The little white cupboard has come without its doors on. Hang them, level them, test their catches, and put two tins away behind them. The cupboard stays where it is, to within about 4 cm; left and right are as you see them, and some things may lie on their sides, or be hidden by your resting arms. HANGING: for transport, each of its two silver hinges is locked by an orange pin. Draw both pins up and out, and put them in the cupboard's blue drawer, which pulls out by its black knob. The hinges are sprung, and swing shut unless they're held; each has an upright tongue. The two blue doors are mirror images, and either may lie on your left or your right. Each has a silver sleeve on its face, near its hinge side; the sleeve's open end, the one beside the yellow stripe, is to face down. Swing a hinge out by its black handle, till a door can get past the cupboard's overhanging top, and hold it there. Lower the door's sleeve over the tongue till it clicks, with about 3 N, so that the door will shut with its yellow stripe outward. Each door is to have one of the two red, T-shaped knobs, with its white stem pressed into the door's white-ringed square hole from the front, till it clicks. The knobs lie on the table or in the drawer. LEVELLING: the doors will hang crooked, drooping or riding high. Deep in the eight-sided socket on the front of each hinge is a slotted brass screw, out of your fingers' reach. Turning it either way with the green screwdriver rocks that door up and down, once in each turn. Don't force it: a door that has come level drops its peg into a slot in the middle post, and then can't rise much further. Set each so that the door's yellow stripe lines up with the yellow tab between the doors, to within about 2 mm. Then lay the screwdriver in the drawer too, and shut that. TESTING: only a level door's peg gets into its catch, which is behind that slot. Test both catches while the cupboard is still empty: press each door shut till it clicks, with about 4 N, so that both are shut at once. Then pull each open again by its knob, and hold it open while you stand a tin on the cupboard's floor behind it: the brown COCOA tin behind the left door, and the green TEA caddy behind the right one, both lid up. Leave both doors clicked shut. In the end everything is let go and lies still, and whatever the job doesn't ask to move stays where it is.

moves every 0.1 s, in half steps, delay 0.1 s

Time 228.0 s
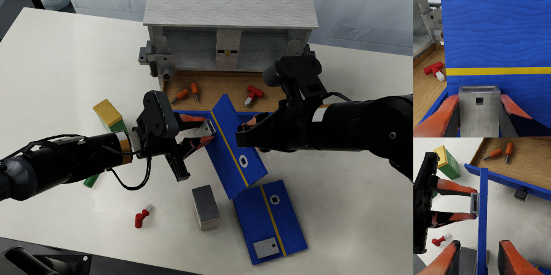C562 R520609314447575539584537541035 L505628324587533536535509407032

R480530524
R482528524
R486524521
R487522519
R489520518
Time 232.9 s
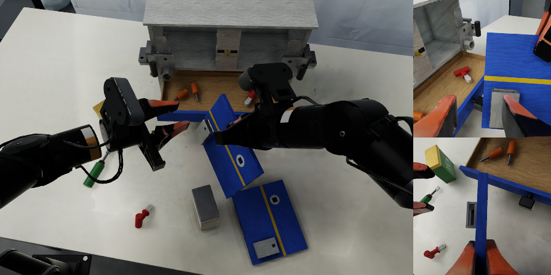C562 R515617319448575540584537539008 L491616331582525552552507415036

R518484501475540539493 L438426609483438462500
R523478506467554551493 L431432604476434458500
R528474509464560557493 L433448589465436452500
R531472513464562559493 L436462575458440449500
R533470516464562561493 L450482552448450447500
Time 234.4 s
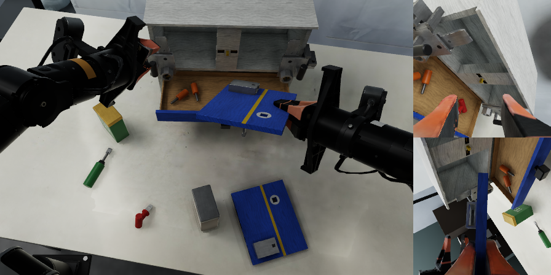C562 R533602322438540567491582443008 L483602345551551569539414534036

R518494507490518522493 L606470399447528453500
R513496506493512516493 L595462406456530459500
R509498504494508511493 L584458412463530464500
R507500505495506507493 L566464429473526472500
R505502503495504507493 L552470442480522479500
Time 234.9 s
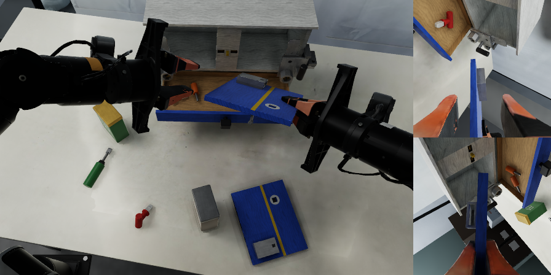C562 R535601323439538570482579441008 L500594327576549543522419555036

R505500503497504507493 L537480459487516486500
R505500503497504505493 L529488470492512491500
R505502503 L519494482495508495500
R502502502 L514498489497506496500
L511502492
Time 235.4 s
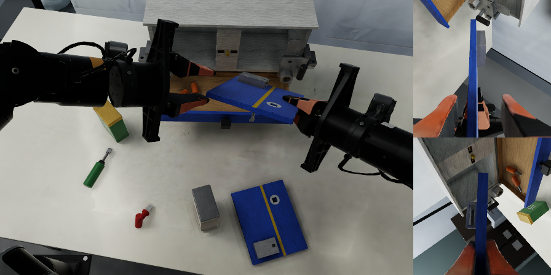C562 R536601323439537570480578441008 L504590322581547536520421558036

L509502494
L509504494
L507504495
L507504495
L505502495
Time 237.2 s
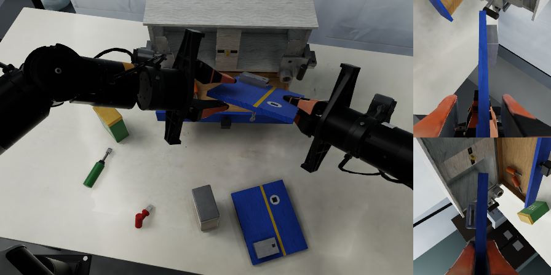C562 R536602323439537570479578441008 L513597324583547531522423559036

L512504512
L514504512
L514502512
L512500512
L508496511
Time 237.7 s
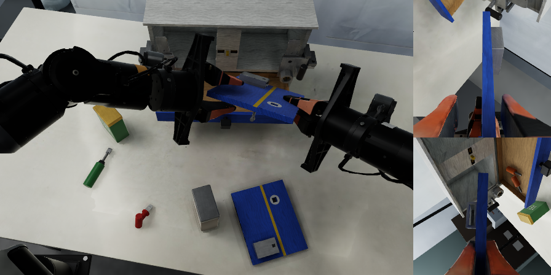C562 R536602323439537570479578441008 L516599325582548531522423560036

L504492509
L501490508504498497464
L499490508504498497464
L499488508504498497480
R502496502 L498496502502500500493
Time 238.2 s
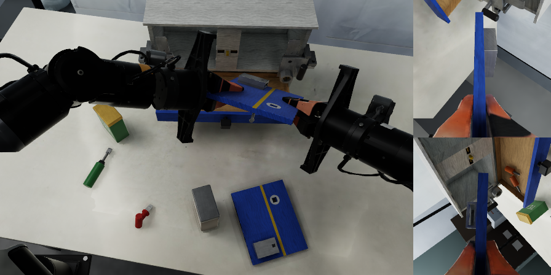C562 R535602323439538570479577440008 L516599326582547532521422560008

R502496502 L498496500502500500493
R502496502 L498498500502500500493
R502496502 L500498500
R502496502
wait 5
R500500502500500500529
R500500502500500500529
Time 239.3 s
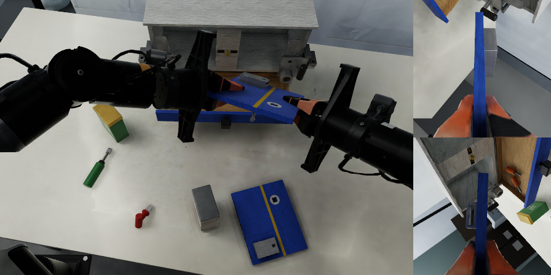C562 R536601323439537570479578441015 L517598326583546532521422559008

R498502500500500500520
R495508497
R495510497
R495510497
R497510496
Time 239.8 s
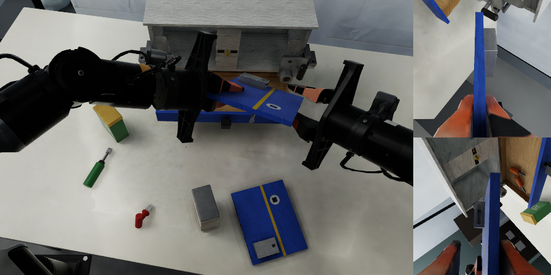C562 R536600324440536571478578442035 L517599326583546532521422558008

R500508498
R500506498
hold
hold
R513492483
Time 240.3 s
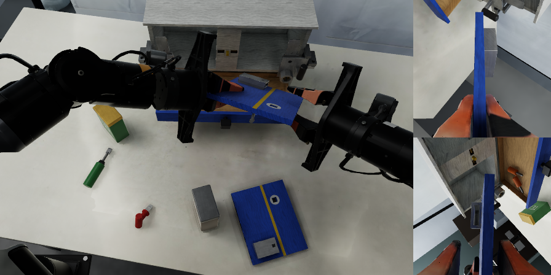C562 R536601323439537571479578441035 L516599326583546532521422559008

R527484469
R551490458498502490505
R569504455495504483505
R582542483493510463500 L505500505514506512493
R589574510490514447500 L510502510527512524493
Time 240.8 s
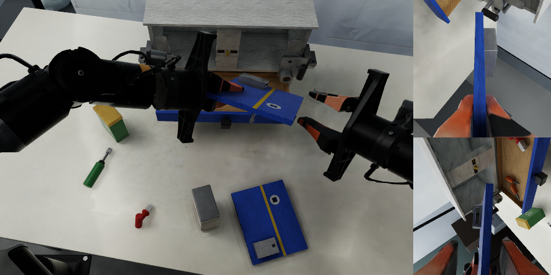C562 R546601318445542572484579441039 L516599326582547532522422558008

R597590533494516434500 L517502517544520539493
R611594549497516425500 L522508520554524549493
R612582559503512418500 L525512524561526554493
R611570563508504411500 L525512526563526556493
R594548568516494410500 L525510528563524558493
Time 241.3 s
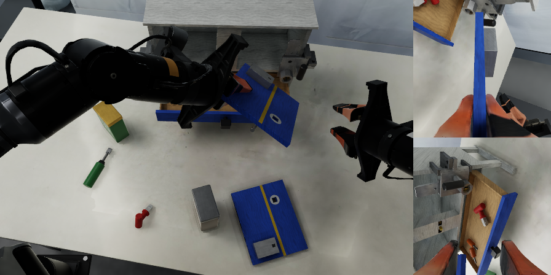C562 R567618326479563575522578441039 L521601329571560538556420521008

R580532573520486409500 L524508530565524557493
R550514574527474412500 L524506530565524555493
R526502577529466415500 L522504533565526555493
R503494575532458419500 L524502532565526557493
R489492573532454419500 L526500530567528557493
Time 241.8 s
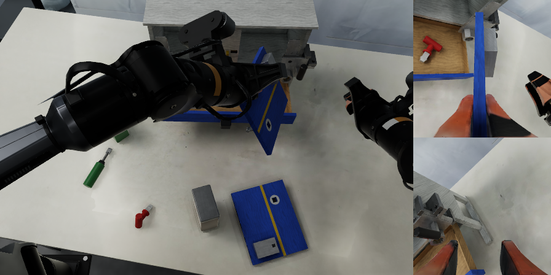C562 R577623341501555584573557462039 L526603333555565553583449477008

R470490569532452421500 L523500528563526554493
R455490565533450423500 L523498526560524550493
R439492554533450433500 L518496523548518540493
R429494543530448444500 L516494519538516532493
R428496527525454457500 L509492517526510522493
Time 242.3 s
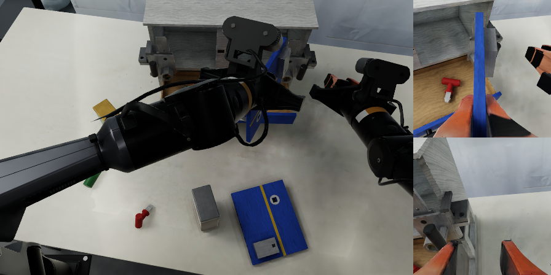C562 R568622353492537592598517501039 L530605337545560567587490451008

R434500516521460468500 L506492513521508514493
R451500509514472479500 L506492509514504508493
R465500506510480488500 L503494508509502504493
R478500504505488493500 L505498505
R488500502503494495500 L505500503
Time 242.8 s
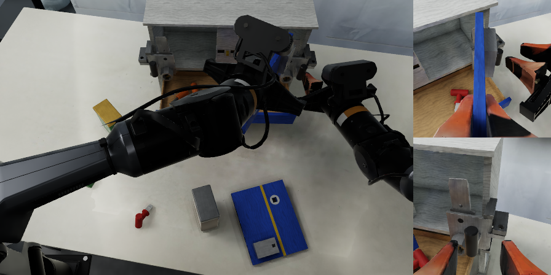C562 R559622355479531593598501521039 L530604338543557570585499448008

R494498503 L505500503
R496498503 L503498504
R496498503
R496498503
hold
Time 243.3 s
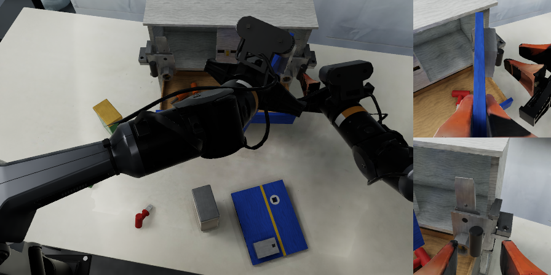C562 R558623355479531593597500522039 L530604338543557570585501447008

hold
hold
hold
R495504517
R490510534500498500500
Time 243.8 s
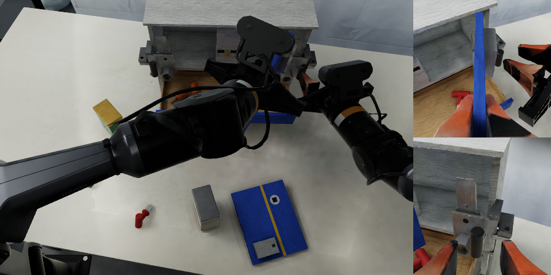C562 R558623356478531593597500523039 L531604338543556570585501447008

R486512545
R485510550
R502504532502488502483
R523500514502478502483
R533496504500472502492
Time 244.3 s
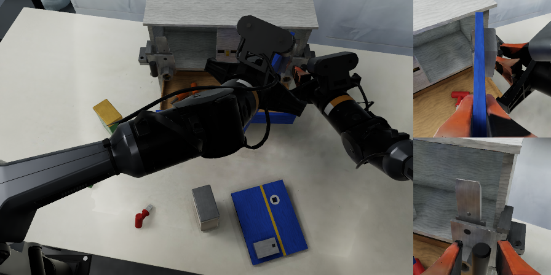C562 R556626363473531591596499529024 L531604338543556570585501447008

R533496502498472500500
R533496504498476500500
R531496504498488502500
R534496508498492502500
R535494512498492502500
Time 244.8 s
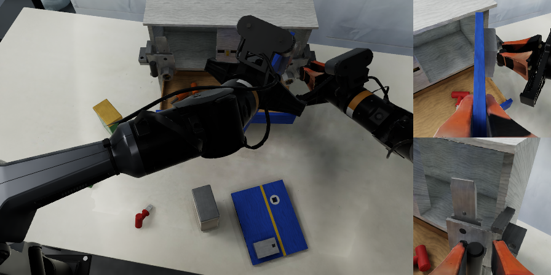C562 R558626363455531584588499548024 L531604338543556570585501447008

R537494516498492502500
R542496517498492500500
R544496516500494500500
R539496515
R535496514498506500500
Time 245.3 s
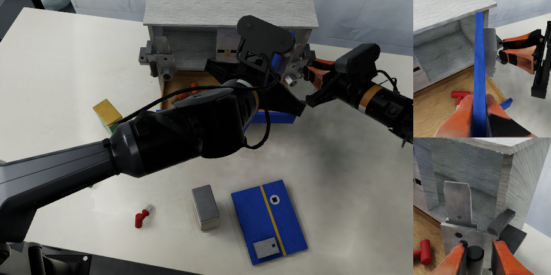C562 R560626364445530577581499558024 L531604338543556570585501447008

R531496513498510500500
R528496511498510500500
R528496511500510500500
R528496509500510500500
R524498510500508500500
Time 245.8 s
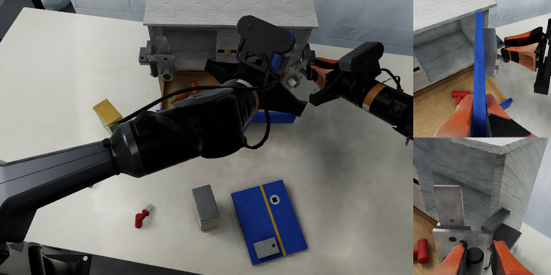C562 R561626365445531578582500558024 L531604338543556570585501447008

R518498507500506500500
R511498504
R505500503
hold
hold
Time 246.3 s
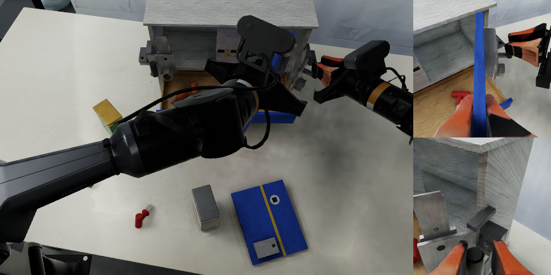C562 R564625366448531580584499555024 L531604338543556570585501447008

hold
hold
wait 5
L513498518
L525498534502500498493
L532498543
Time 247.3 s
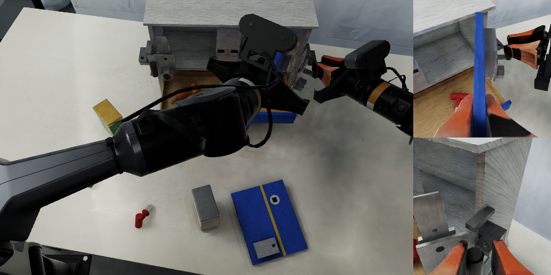C562 R564625366448531580584499555024 L533603340544555571585500447008

L528502542
L522504533
L521504525
L519506517500502498493
L517506513
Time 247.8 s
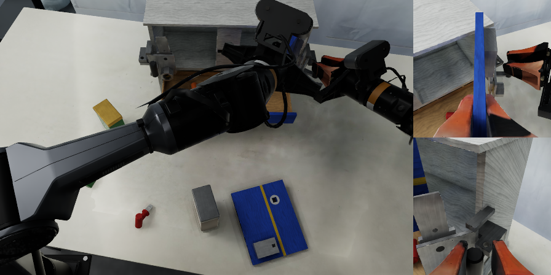C562 R564625366448531580584500555024 L539603347544554571585500447008

L512506510
L512504510
L512502510
L514504510
L512506508
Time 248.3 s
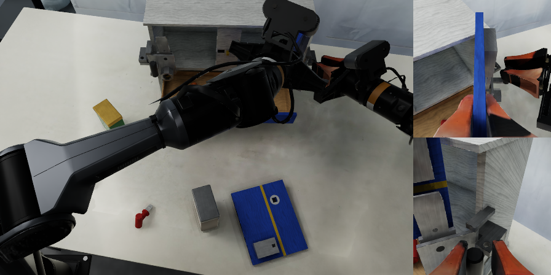C562 R564625366448531580584500555024 L542604350545554571585500447008

L507506505
L500504502
hold
L496502501
L496502501
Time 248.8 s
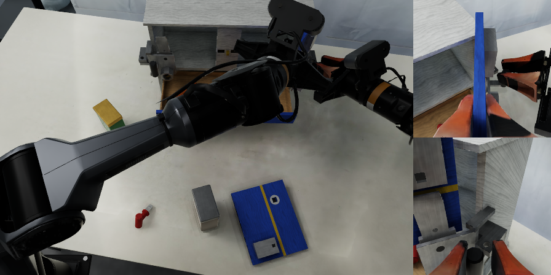C562 R564625366448531580584500555024 L543604350545554571584500446008

L496502501
L496504501
L496504501
hold
hold
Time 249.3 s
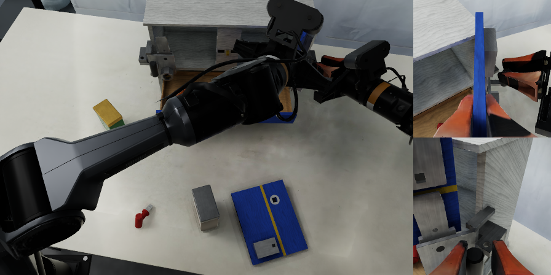C562 R564625366448531580584500555024 L543605350545554571584500446008

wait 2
L500504500
L500506500
L500510500
L500512500
L500514502
L502514502
L502512502
L502514502
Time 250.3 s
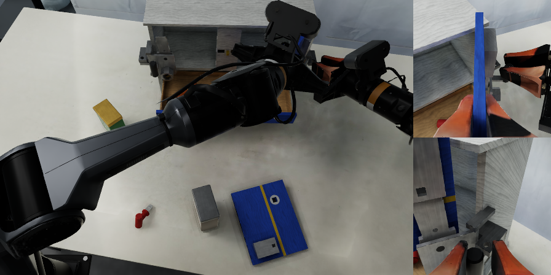C562 R564625366448531580584500555024 L542608350545555570585499447008

L502510502
L500504500
hold
hold
hold
L500516500
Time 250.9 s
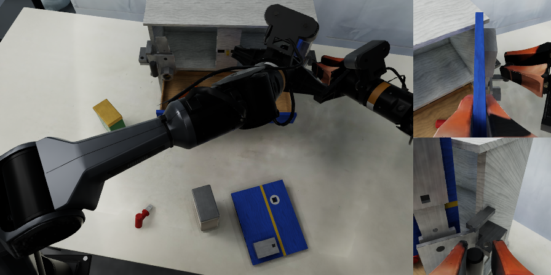C562 R564625366448531580584500555024 L543609350545555570585499447008

L502528502
L502522500
L502520500
L502522502
L502524502502502500493
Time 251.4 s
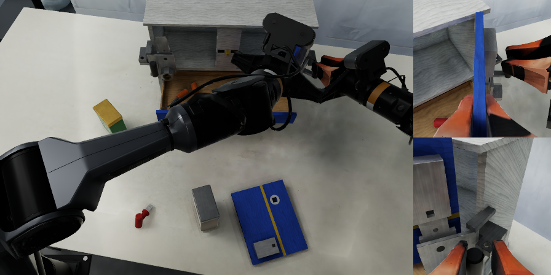C562 R564625366448531580583500555024 L543613351545554571585499447008

L502518500
L502518500
L500516502
L500516502
L500518500
